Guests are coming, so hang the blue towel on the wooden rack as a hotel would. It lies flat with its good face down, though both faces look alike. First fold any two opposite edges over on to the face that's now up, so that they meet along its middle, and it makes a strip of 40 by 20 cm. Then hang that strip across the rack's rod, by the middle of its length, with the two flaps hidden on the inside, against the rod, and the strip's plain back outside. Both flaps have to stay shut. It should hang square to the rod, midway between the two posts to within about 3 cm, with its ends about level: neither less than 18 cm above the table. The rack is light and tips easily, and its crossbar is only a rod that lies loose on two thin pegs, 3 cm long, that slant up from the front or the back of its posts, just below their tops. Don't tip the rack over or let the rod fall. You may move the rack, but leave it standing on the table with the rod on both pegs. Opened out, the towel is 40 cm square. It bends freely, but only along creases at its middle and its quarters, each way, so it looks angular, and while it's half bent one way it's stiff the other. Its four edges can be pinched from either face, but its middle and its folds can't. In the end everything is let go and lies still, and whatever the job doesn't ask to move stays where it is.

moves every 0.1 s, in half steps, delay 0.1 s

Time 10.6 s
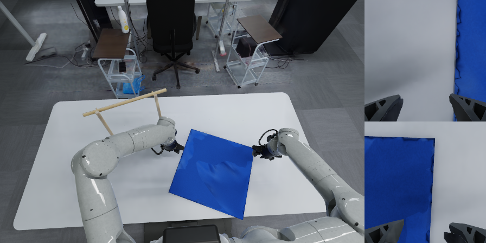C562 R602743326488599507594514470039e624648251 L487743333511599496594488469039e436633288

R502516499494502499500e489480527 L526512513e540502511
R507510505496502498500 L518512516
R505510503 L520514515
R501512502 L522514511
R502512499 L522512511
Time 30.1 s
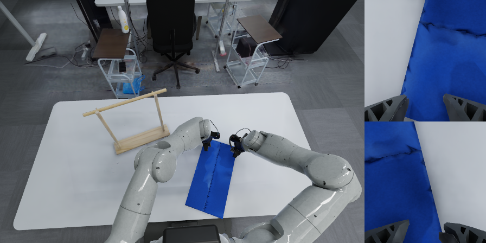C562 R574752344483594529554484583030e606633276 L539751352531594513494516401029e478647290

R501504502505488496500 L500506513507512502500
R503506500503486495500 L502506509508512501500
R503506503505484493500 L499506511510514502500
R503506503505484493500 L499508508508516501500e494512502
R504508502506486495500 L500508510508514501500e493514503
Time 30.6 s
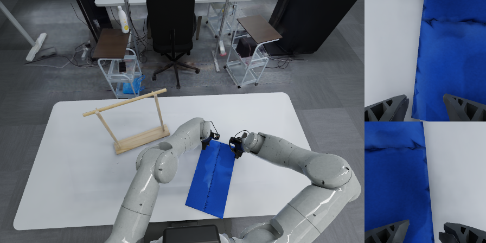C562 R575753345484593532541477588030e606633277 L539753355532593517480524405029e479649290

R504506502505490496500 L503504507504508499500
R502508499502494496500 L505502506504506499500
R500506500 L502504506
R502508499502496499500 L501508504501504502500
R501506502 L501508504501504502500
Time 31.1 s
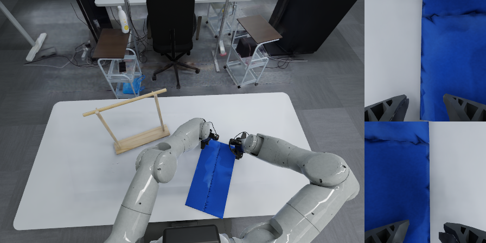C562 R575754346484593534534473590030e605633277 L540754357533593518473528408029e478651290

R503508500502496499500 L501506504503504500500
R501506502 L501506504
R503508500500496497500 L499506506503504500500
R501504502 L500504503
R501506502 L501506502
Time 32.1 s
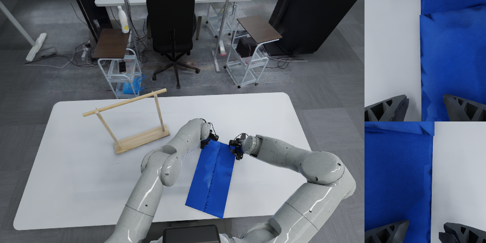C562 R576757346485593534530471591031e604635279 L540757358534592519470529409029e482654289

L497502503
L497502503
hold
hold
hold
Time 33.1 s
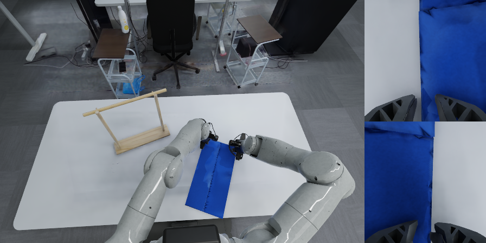C562 R576757346484593535530471591013e604635279 L540757358533592519470529409012e484654288

R499500498500500500492 L501498502500500500492
R500500500500500500492 L501498502500500500492
R500500500500500500492 L501498502500500500492
hold
hold
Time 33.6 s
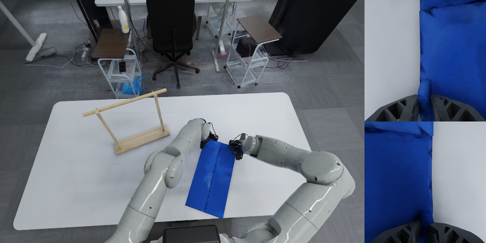C562 R576758346484593535530471591009e604635279 L540757358533593519470529409009e485654288

hold
hold
R500478497504500499492 L502478499503500497492
R502456496506500498492 L500456497507500497492
R499436496509500498492 L499436496510500497492
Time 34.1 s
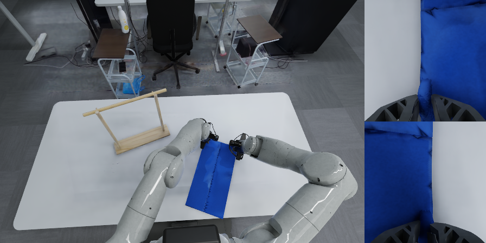C562 R577755346485592536530469590009e605633277 L540755358534592520470531410009e484650287

R499426496513500497492 L499426496510500497492e470418501
R499408496515500496492 L499408496513500497492e456412500
R502396496515500496492 L503396495515498493492
R492388499517498496492e536474424 L492388493518498493492
R480386498517496496492e532482425 L478386492516496495492e440406477
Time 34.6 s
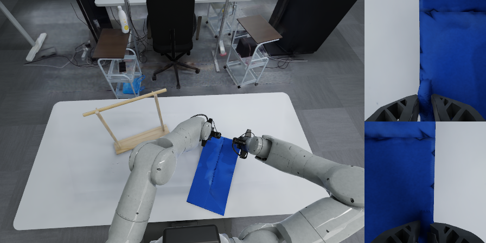C562 R577733345489588546528458586009e611623264 L541733357538587531472543414009e477628286

R464388501519494498492 L464388491515494496492e426414475
R462390500517492496492 L460390489516492495492
R453394499517490496492 L452396485517492496492
R446396500517490496492 L443398484516490495492
R439402501516490497492e500484477 L438402483515490496492e426436447
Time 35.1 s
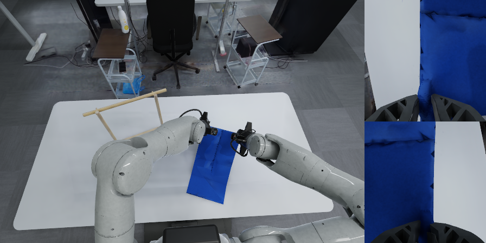C562 R568706344489580559521444580009e615617251 L530706355539580546479556420009e463606276

R436404500516488497492e499488483 L432404483516490497492e423444444
R433408500516486497492 L431408481516488497492
R429408498516486497492 L430412480514486499492
R428410499516486497492 L427414479514486499492
R425412499516486497492 L424414479514488499492e430470426
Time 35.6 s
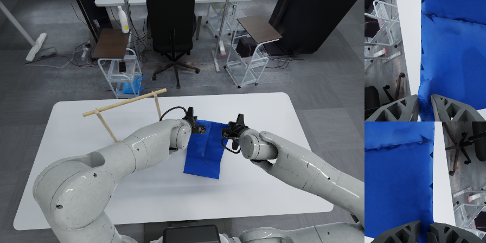C562 R551683344484572568512433574009e613612247 L513682350535572561489567427009e446593260

R423414498516486497492 L423416478514488499492e428480424
R423414498516484497492 L424416476516486497492
R422416496517484499492 L423418475517486499492
R421416497517486499492e475476507 L423418475517486499492
R421416497517486499492 L423418475516486500492
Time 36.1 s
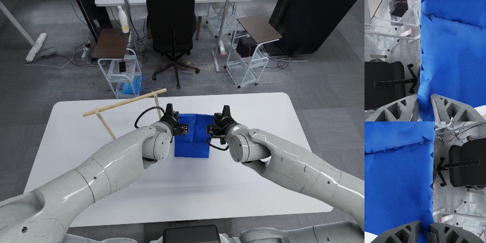C562 R533663344476563574503425566009e607604247 L495663345528563573498576435009e432587242

R419418496516484500492 L422418473516486500492e445512419
R419418496518484501492 L423418475517486502492e443520423
R422418496518486501492 L425420474517486502492
R421418497517486502492 L424418476518486501492
R419416499517486502492 L424416476518486501492
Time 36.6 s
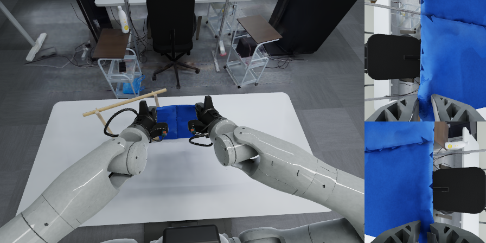C562 R511640343465550579495415552009e598597248 L473639339516550585505586449009e418591220

R421416497520486502492 L424416476520486502492
R421414497521486504492 L426414478521486504492
R422416499519486505492e467486516 L427416479518486503492e472534453
R423414503519486505492e465488520 L428414481518486503492e471534461
R425410506519488505492 L430410487521486504492
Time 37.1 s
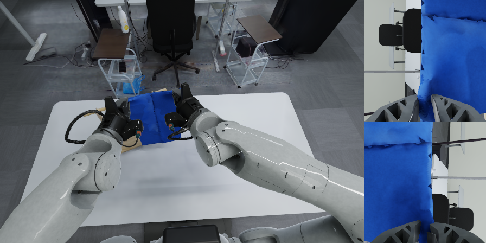C562 R491618342454535581492407535009e589592250 L454618334504535594507593465009e412598204

R428410507521488506492 L433410490522488505492
R431408510523488507492 L434408494522488505492
R433408513522490508492 L438408496522488505492
R437404518522492508492 L441404504522490508492e490510500
R441402522522492508492 L445402511522492508492e488506510
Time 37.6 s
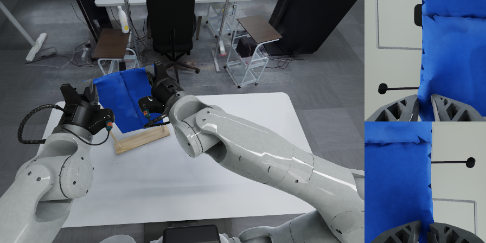C562 R473594345444516581495401516009e578588254 L437594332492515598504599485009e411601198

R451404532520494509492e454500529 L454404522522494505492
R457406540519496508492e454504532 L460406530521496506492
R467416542516498507492 L469416535515496506492
R477424542513500507492 L476424537514498504492
R485438538512500506492 L485436535512500506492e503486539
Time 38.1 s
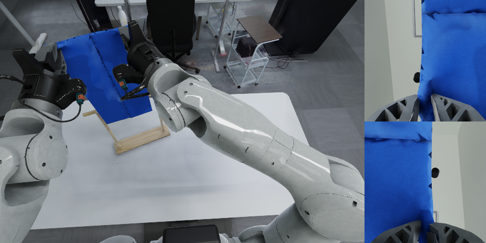C562 R462570353440498580501400498009e566588260 L427570339487497599499600502009e411599203

R486448534509500505492 L486446534509500505492
R495472522 L495472519
R499492508 L499492506
hold
hold
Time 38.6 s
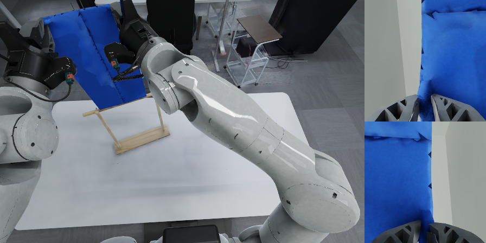C562 R460561358440492579504400493009e560588263 L424561344487492599496600508009e412597209

hold
hold
hold
hold
hold
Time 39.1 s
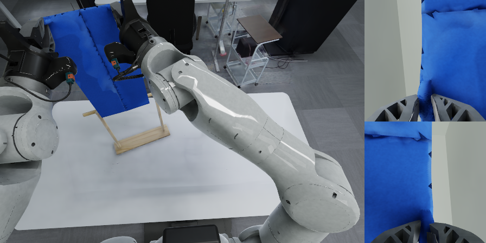C562 R460561358440492579504400493009e560588263 L425561344487492599496600508009e412597209

hold
hold
hold
hold
hold
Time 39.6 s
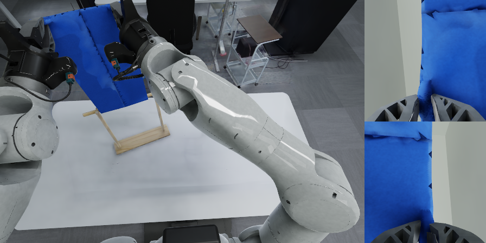C562 R460561358440492579504400493009e560588263 L425561344487492599496600508009e412597209

hold
hold
hold
hold
hold
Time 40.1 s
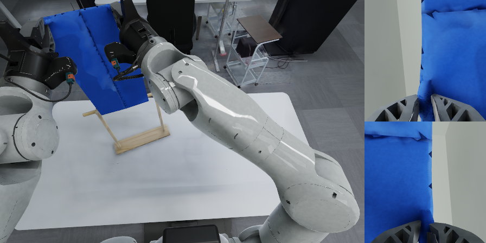C562 R460561358440492579504400493009e560588263 L425561344487492599496600508009e412597209

hold
hold
hold
hold
hold
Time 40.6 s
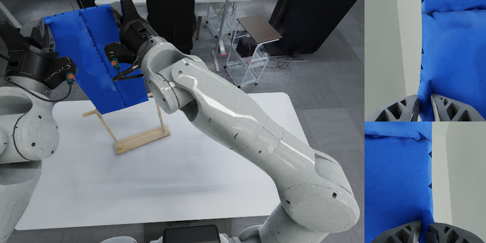C562 R460561358440492579504400493009e560588263 L425561344487492599496600508009e412597209

hold
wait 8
R496496511 L496496511
R495494522 L493494523
R493494526 L491494528
R494494528 L491494528
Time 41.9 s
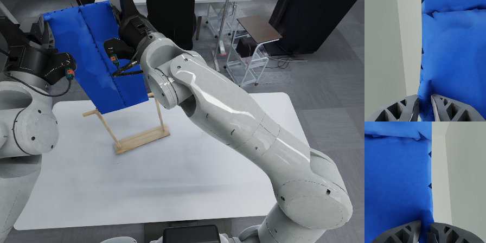C562 R459561361440491579504400492009e559589264 L424560346487491599496600508009e412596210

R491494528 L491494528
R491496528 L491496528
R491498528 L490498529
R491498528 L490498529
R491502528 L490502529
